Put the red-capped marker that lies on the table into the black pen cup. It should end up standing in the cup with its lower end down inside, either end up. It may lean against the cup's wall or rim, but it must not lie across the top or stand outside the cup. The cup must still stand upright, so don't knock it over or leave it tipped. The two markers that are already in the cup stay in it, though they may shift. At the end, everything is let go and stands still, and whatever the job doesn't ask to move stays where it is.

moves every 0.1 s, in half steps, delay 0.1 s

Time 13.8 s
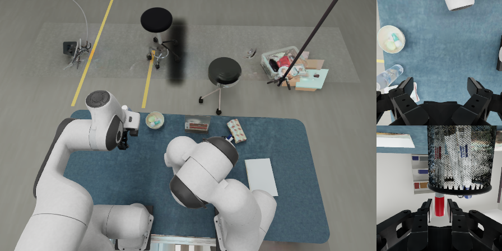C566 R553751329597500523477500597028e510639275 L432707325498600501498501400085e430622206

R490500498500500500509
R478498495
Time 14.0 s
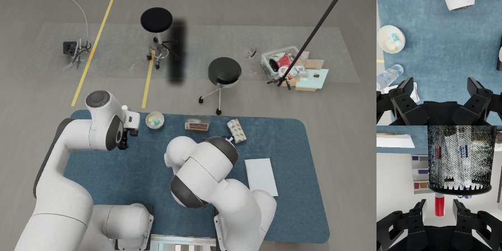C566 R553751328597500523477500597042e510639275 L432707325498600501498501400085e430622206

R451488488
R435478483
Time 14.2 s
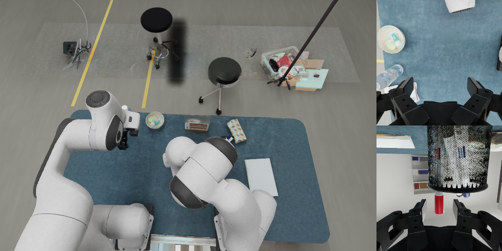C566 R551751328597500523477500597042e510639275 L432707325498600501498501400085e430622206

R433462483
R443452484
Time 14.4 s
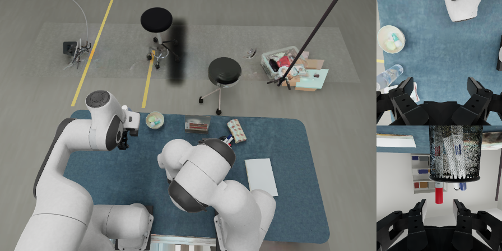C566 R545749327597500524476500597042e509639273 L432707325498600501498501400085e430622206

R468460491
R480472495
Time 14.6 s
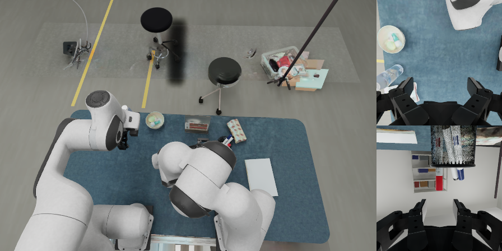C566 R538743325597500523477500597042e510637270 L432707325498600501498501400085e430622206

R494490496
R498498498
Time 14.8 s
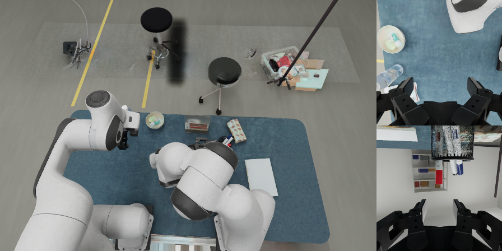C566 R536741325597500523477500597042e510636269 L432707325498600501498501400085e430622206

hold
hold
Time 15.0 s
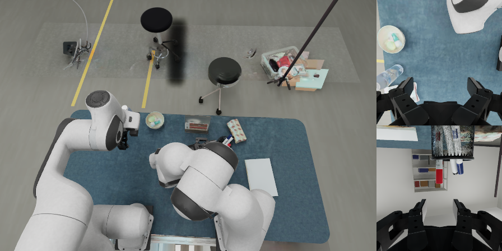C566 R536741325597500523477500597042e510636269 L432707325498600501498501400085e430622206

hold
hold
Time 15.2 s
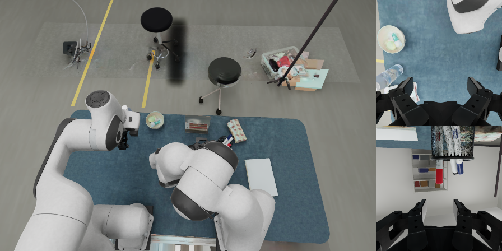C566 R536741325597500523477500597042e510636269 L432707325498600501498501400085e430622206

hold
hold
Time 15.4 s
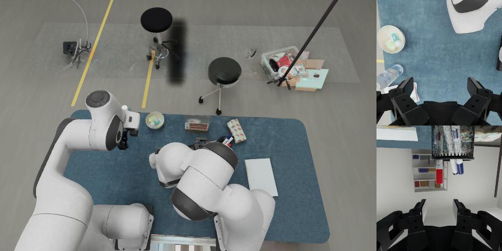C566 R536741325597500523477500597042e510636269 L432707325498600501498501400085e430622206

hold
hold
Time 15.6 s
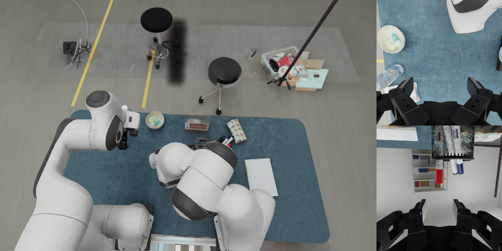C566 R536741325597500523477500597042e510636269 L432707325498600501498501400085e430622206

hold
hold
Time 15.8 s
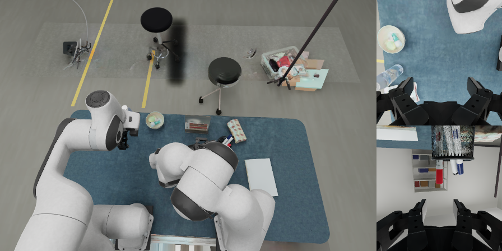C566 R536741325597500523477500597042e510636269 L432707325498600501498501400085e430622206

hold
hold
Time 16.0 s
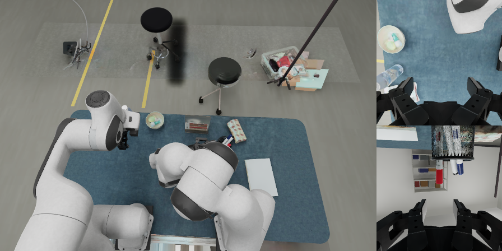C566 R536741325597500523477500597042e510636269 L432707325498600501498501400085e430622206

done
